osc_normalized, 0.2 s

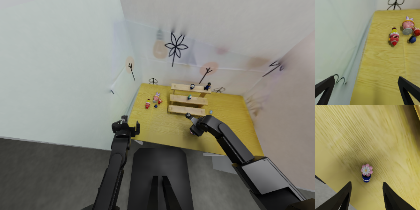R 380 -225 78, 9 3 -100, 71 -70 4, 50. L 402 205 150, 82 10 -56, 2 -99 -15, 99. Base. Camera 220 26 676, 50 0 -86, 0 -100 0

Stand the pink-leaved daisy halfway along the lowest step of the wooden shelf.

[-0.018, -0.015, -0.041, -0.038, 0.056, 0.039, -0.01, 0.000, 0.000, 0.000, 0.000, 0.000, 0.000, -0.98, 0.000, 0.000, 0.000]
